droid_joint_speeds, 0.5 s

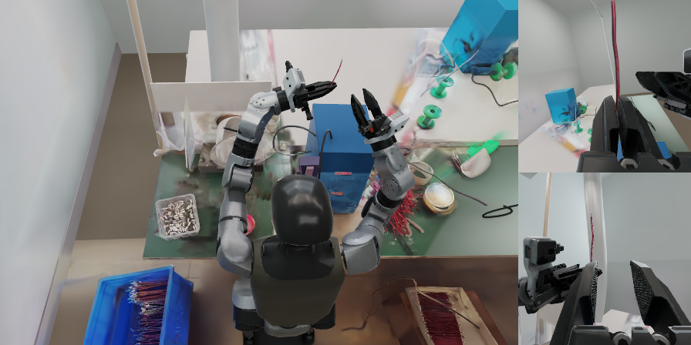R joints -56 -36 -36 -30 67 55 -1, 314 -152 478, 71 43 56, 53 -84 -3, 30. L joints -101 16 -7 38 -36 31 -49, 356 -96 472, 16 -96 23, -96 -21 -19, 2. Camera -249 104 1060, 53 -3 -85, -3 -100 2

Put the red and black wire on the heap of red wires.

[-0.06, -0.01, 0.09, 0.07, -0.04, -0.04, -0.01, 0.64, -0.09, -0.05, -0.02, 0.16, 0.04, -0.10, -0.02, 1.00]
